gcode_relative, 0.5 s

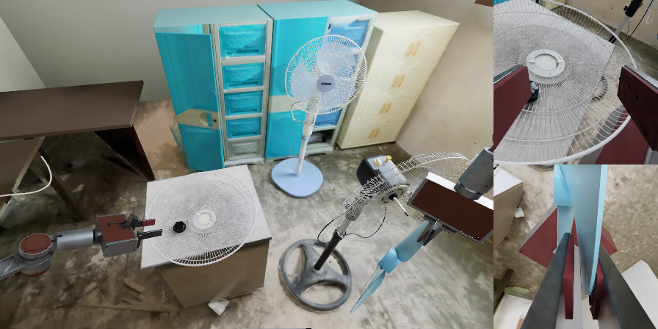R 353 -448 329, -17 16 -97, -71 -70 1, 7. L 478 314 182, 45 -75 -48, -75 -61 26, 59. Base. Camera 62 3 886, 71 0 -70, -1 -100 0

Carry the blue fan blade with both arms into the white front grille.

T1 G91 G1 X-15.2 Y11.6 Z-21.1 A5.8 B2.3 C7.8 S0.0
T2 G91 G1 X-21.6 Y-7.7 Z0.1 A-5.2 B2.1 C3.0 S57.8
